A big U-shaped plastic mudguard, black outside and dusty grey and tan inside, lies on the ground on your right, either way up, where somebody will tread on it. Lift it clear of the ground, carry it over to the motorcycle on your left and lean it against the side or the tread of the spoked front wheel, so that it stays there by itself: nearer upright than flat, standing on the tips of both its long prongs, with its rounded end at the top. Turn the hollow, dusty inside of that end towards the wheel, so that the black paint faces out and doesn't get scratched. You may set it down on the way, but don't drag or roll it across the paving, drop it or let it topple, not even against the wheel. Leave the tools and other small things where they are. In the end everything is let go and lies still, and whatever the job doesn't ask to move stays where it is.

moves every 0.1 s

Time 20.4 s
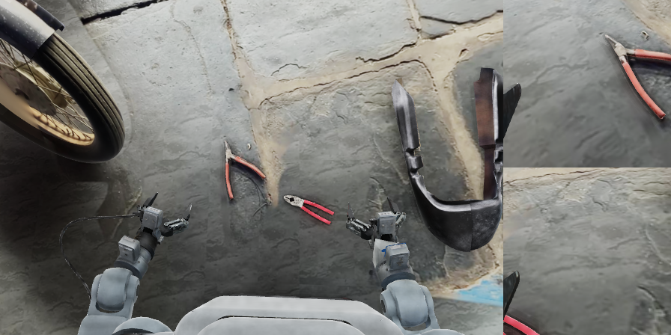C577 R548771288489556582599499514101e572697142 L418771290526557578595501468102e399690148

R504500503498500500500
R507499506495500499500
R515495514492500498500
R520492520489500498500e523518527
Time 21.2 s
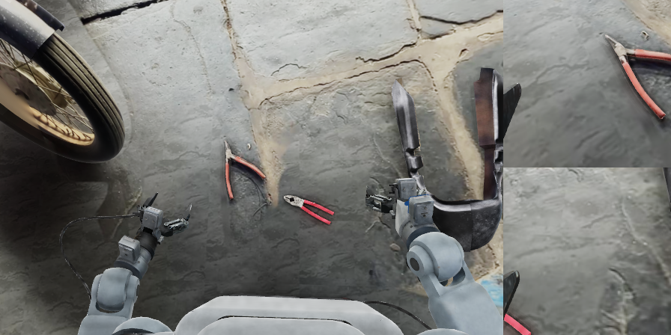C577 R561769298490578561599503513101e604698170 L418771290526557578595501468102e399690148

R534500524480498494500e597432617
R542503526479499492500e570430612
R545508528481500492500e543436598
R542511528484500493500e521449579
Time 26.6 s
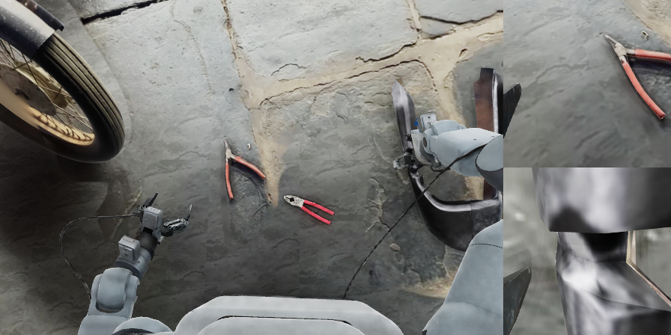C577 R593824319500600499599500515089e594666279 L418771290526557578595501468102e399690148

R501500500500500500460
R500500500500500500460
R500500500500500500460
R500500500500500500460
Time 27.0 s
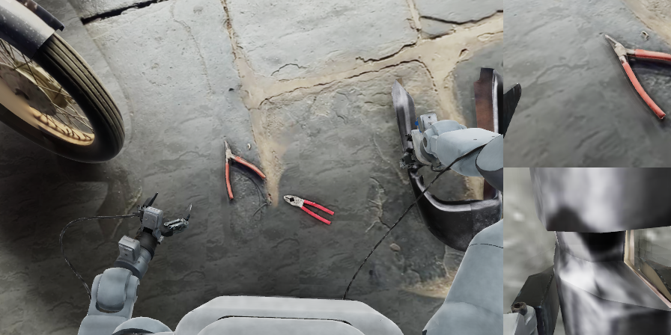C577 R593824319500600499599500515045e594666279 L418771290526557578595501468102e399690148

R500500500500500500460
R500500500500500500461
R500500500500500500461
R500500500500500500460
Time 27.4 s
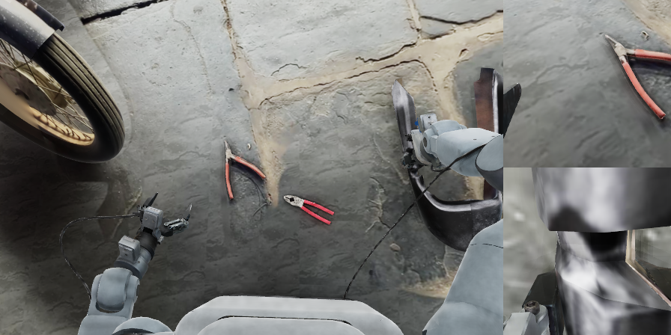C577 R593824318500600499599500515041e594666279 L418771290526557578595501468102e399690148

R500497500
R500493500
R500487500
R502482501
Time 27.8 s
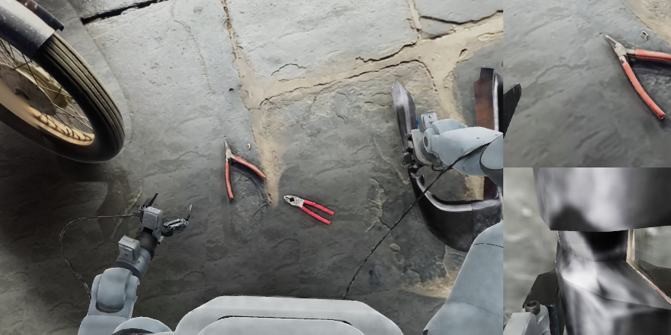C577 R592822318499600499599501515040e594664280 L418771290526557578595501468102e399690148

R502475501
R501470500
R499466501501501501490
R497464502501502502490
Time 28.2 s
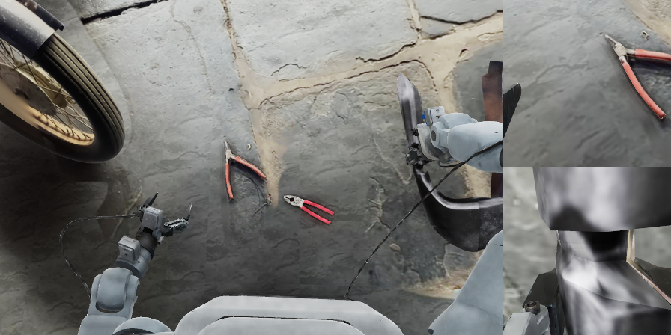C577 R593809319499600500599501513040e599652278 L418771290526557578595501468102e399690148

R493465503501503504490e510468495
R490465505502505506490e510470493
R487467507503507508490
R486468507503509510490
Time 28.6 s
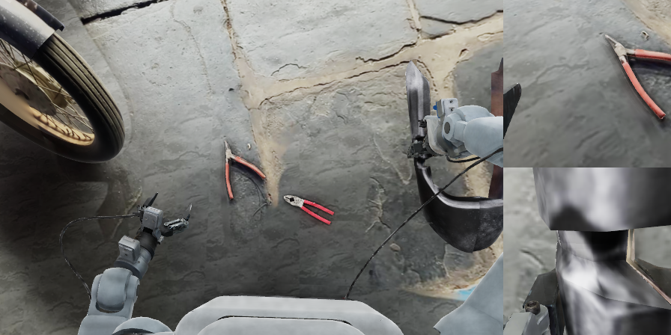C577 R589796321490599503599510505040e605641274 L418771290526557578595501468102e399690148

R481469509503511512490
R478468512504512513490
R477468513505512514490
R477468512505512514490
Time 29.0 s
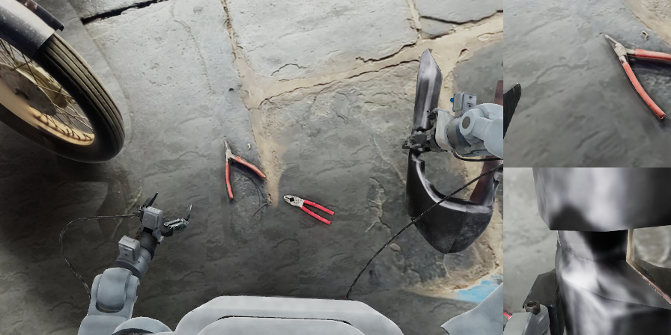C577 R582784324473596512595528489040e613636266 L418771290526557578595501468102e399690148

R477468512504512514490
R475468514505512514490
R475468514505512514490
R475468513505512515490
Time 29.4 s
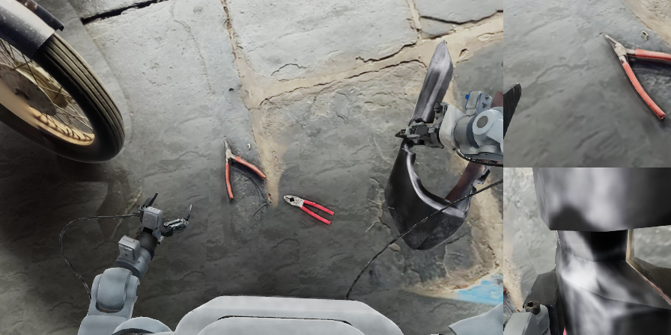C577 R574774329461589522587544476040e619634258 L418771290526557578595501468102e399690148

R475468513505512515490
R476468513505513514490
R474467513505513514490e518509472
R474467513505512515490e518514471
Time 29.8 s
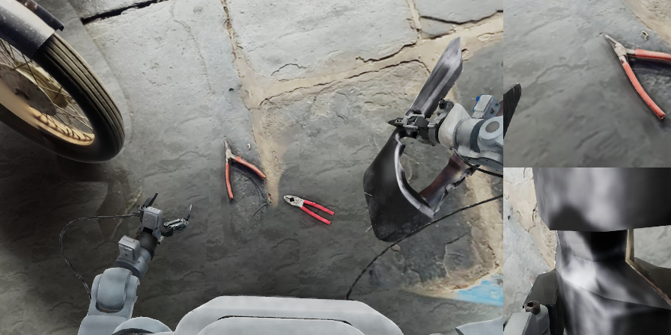C577 R565761334449577538568563463040e625635248 L418771290526557578595501468102e399690148

R473467513505513516490
R474468512505513515490
R473469511505512515490
R473469511505512516490e510518479
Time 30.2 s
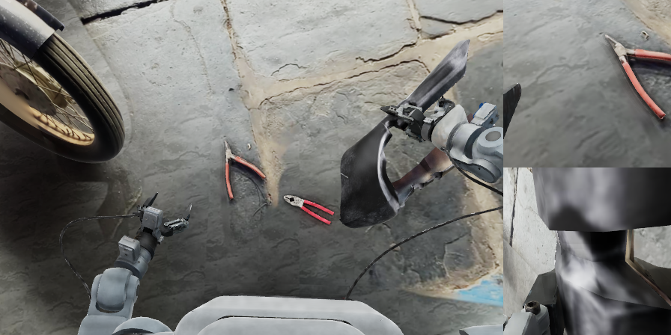C577 R557749340444563554546578457040e629640239 L418771290526557578595501468102e400690148

R474469511505512515490e513535469 L504497503501499499500
R475468511505513516490 L507495506502498497500
R473467512505513516490 L516489513504496494500
R474467512505514516490 L521485518505495492500
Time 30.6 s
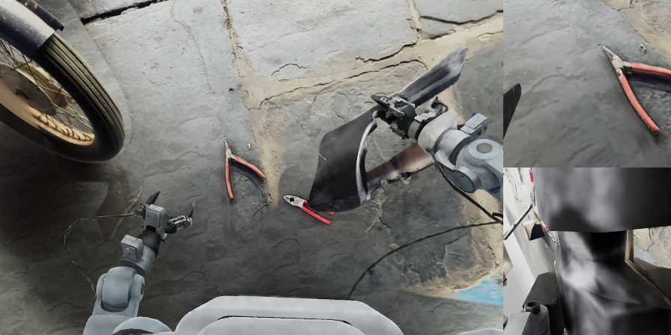C577 R549740344444549566524586456040e632656228 L422769293526553581596496472102e403693148

R475465513506515517490e497556468 L526482521506495490500
R475462514507517519490e493560470 L526482522507494490500
R474461515507518520490e487563472 L527482523507494490500
R474460514507518520490e482563476 L527481522507494490500
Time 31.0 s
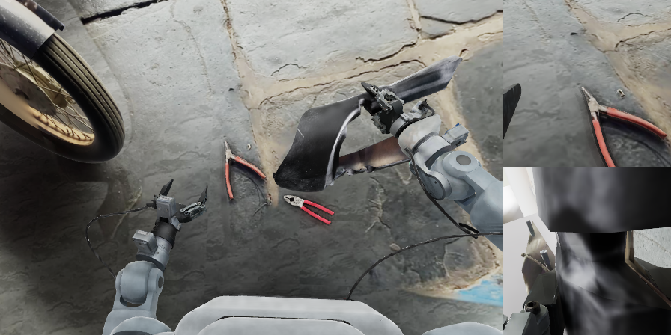C577 R541732348449536578502591459040e630672221 L431763300525543586597486479102e410699149

R476462512506516519490 L526481523507494490500
R478466511506514517490 L527481522507494490500
R478469511506513515490 L526481522507494490500e511514510
R476469510506513515490e463555493 L526481522507494490500e506513511
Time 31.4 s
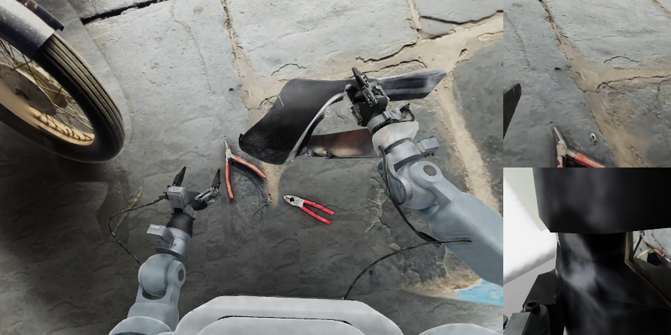C577 R532721354463518591470590470040e619694218 L441754309522530593595473487102e419706152

R476469510506513516490e454559491 L528482521506494490500
R479469511506513517490 L528483521506494490500
R480469512506513515490 L527483522506494490500e506515516
R481470512506514515490e435548496 L525483522506494490500e498515519
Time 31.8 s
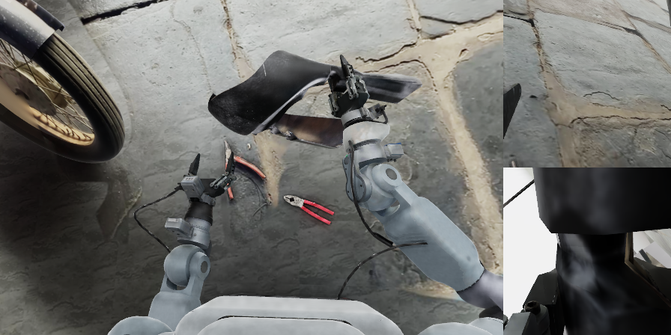C577 R524711359479505598447583484040e600714217 L451747318516520597592460493102e424712157

R481473510506512514490e430545492 L527484520506495491500
R487480508504510512490 L524487518506495492500
R496486507503508507490 L518491513504497494500e495510516
R497486506504506505490e462515493 L513494510503498495500e483507517
